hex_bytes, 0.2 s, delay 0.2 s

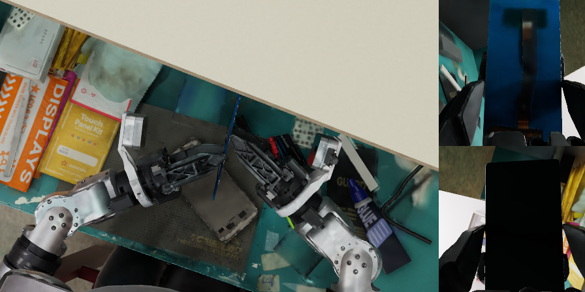R 23 715 121, -70 -19 69, 4 95 31, 68. L -2 722 101, 93 -14 34, -3 -95 -30, 68. Camera 891, 0 99 15, 100 0 0

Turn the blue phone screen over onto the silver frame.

7FD7FD8018047F880953C8008008008177FA80E000
